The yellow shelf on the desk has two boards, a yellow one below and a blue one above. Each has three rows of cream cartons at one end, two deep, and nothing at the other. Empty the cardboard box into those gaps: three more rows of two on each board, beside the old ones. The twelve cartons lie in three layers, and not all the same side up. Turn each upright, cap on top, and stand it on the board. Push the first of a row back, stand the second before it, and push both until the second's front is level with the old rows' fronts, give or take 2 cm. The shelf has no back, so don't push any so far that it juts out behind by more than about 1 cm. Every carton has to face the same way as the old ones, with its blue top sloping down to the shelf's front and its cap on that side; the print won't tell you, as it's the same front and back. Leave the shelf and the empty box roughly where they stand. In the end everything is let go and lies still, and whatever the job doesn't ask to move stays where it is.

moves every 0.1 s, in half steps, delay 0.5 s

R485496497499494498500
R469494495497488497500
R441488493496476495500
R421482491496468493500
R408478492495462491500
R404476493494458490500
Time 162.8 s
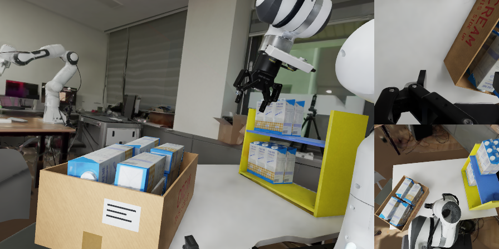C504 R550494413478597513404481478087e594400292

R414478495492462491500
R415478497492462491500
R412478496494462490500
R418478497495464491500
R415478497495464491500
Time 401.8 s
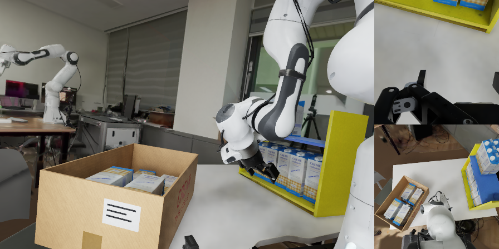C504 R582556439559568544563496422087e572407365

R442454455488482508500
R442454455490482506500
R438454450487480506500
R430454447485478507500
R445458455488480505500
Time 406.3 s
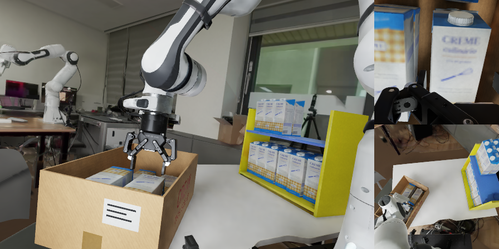C504 R479549387498600491599501487087e554404348

R498504491500492500500
R499502493499492498500
R501502492499492498500
R501502492499492498500
R502502493499494498500
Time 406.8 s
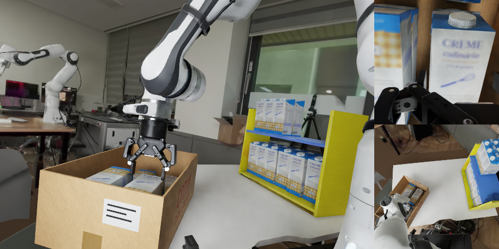C504 R480553387499600491599500487087e552405350

R503500495
R505500496
R503500497
R503500497
R504498499
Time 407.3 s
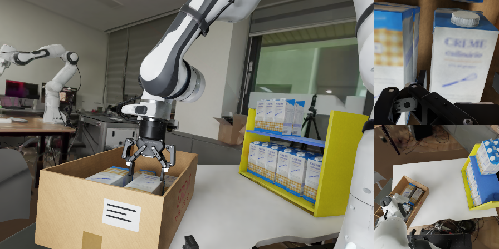C504 R479553386499600492599501489087e551406350

R504498499
hold
hold
hold
hold
hold
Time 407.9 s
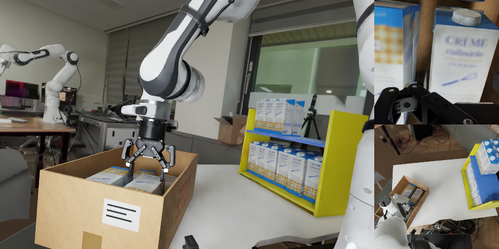C504 R479553386499600491600500491087e551406350

R499498498500502500500
R499498496500506500500
R499500493500510500500
R498502489500514500500
R497510484500514500500
R494518481500512500500
R493534477500510500500
R495550476501508502500
R493564474501506502500
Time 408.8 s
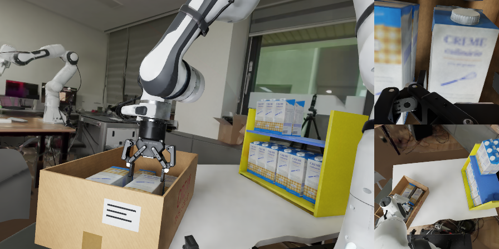C504 R479553386499600491599500490087e551406350

R492574475503506503500
R492572478503506503500
R491568481504506505500
R492548488504504505500
R493528492504504505500
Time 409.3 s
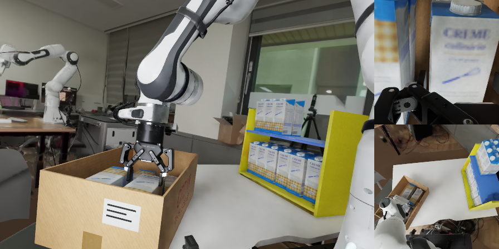C504 R479556383500600490599498486087e549407351

R493514498503504503460
R493506501504504505460
R493506501504504505460
R496510498503504503460
R496512498503504503460
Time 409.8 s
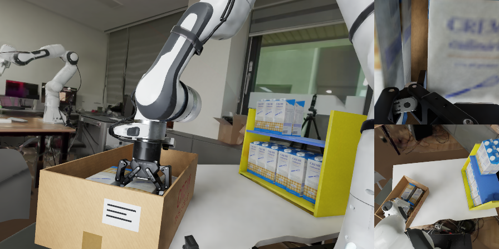C504 R479567379500599490599498486087e544412355

R496512498503504503460
R496512498503504503460
R495512497
R496512498
R496512498
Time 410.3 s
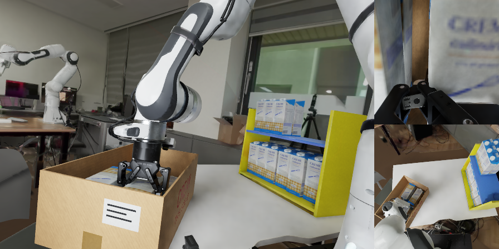C504 R478567379500600490599499486072e544412355

R496512498
R500480500
R503448503
R504412502
R504380502503506503490
R501352502503504503490
R501334502504502505490
R508330503507502505490
R514334507510504505490
R535344522515508503490
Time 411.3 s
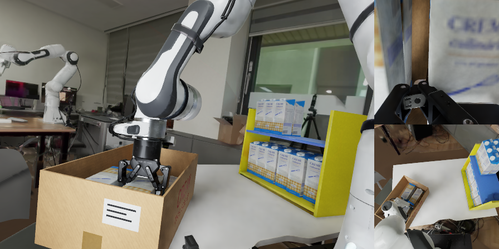C504 R479564379501599490599498485071e546410353

R554354535520510501490
R569380549524514500490
R578402557528518499490
R581418563530520498490
R567436550527518498490
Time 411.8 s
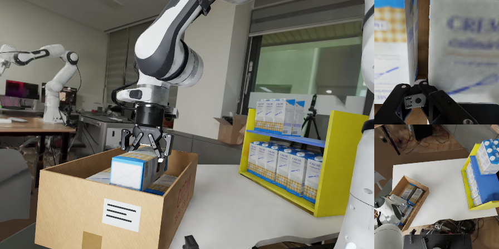C504 R478542381501600490599497484070e556401342

R564438553527518498490
R565438557530518498490
R570434566531518497490
R558436558528516499490
R559436560530516498490
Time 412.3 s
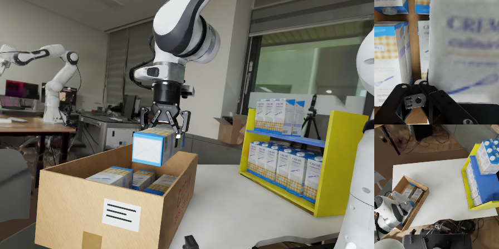C504 R489527389503600501597497477069e566396330

R561434561531518497490
R566434567534518497490
R555438558530516498490
R559438560530516498490
R559436562531516497490
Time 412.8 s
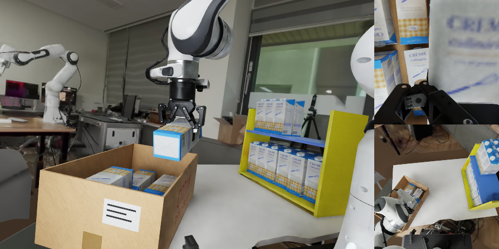C504 R501522399508599512595496469069e571394325

R567434569534518494490
R555438558530514495490
R557438559530514495490
R558438561532516494490
R566434567533518492490
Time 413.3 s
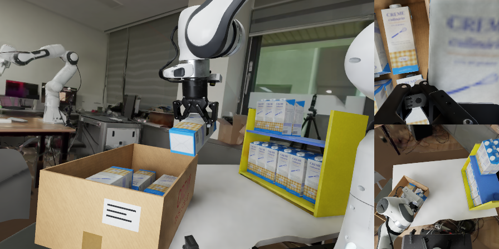C504 R512518408515596523592495460069e574394321

R554438556529514494490
R555438558530514492490
R555436561531514489490
R562434568534516487490
R548436559529514491490
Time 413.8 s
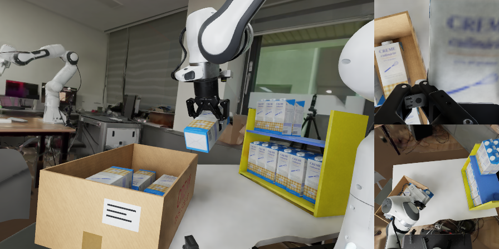C504 R524514419523591534588495452069e575394319

R549436563529514491490
R549436569531514489490
R555434576532514485490
R543440568528512489490
R543444571526512488490
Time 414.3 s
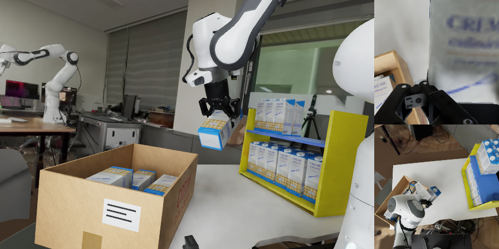C504 R536510428533585541583495444069e575394319

R544446576526512488490
R552446582529514485490
R539450572526512488490
R540452574525512486490
R543450577525512486490
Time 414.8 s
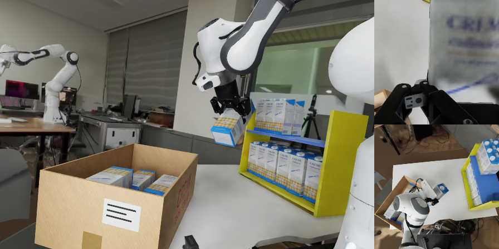C504 R549505438544576548577496437069e574394321

R551448583527514482490
R540450574525512486490
R541452575524512485490
R544452578524512485490
R551450583526512481490
